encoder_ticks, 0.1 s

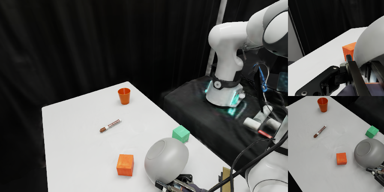R joints 61 65 -17 -93 -63 93 -15, 551 190 77, 50 -87 -1, -85 -49 -20, 16. Camera 705 357 554, -43 -71 -56, -85 53 -2
2739,2791,1856,994,1329,3111,1872,16

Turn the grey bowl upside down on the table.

2736,2800,1855,1005,1330,3116,1876,20
